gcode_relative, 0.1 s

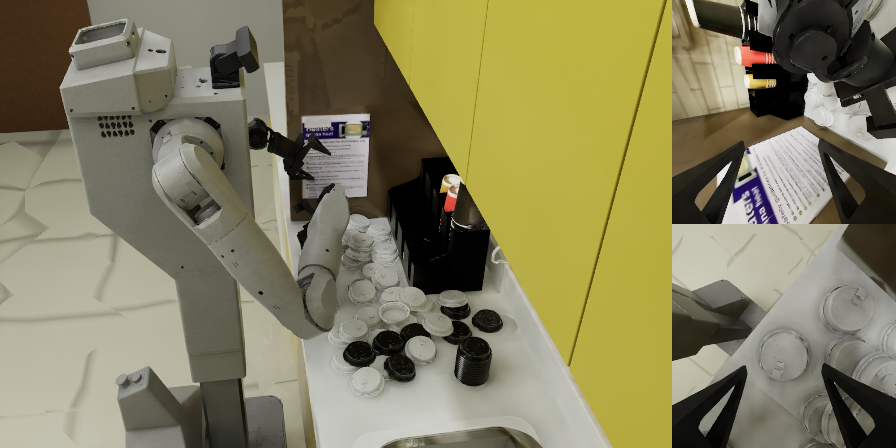R 311 175 61, -24 30 -92, 76 65 1, 89. L 335 232 300, 84 0 -55, -55 0 -84, 89. Camera 126 -1529 1305, 12 82 -56, 99 -15 0

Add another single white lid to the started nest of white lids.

T1 G91 G1 X-0.9 Y-22.2 Z3.7 A0.1 B0.2 C2.4 S90.0
